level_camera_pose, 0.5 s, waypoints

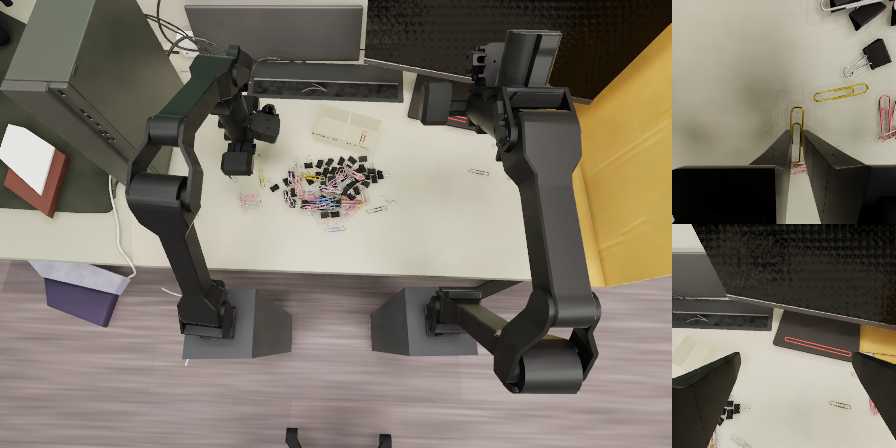R 227 504 401, 0 66 76, 100 0 1, 86. L -195 729 419, 0 100 -4, -1 -4 -100, 6. Camera 772, 1 95 32, 100 -1 0
R557626350500566576600500501086 L451682355500600496499496400006

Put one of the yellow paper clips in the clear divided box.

R557626350500565576600500501086 L470672360502600504506503400000
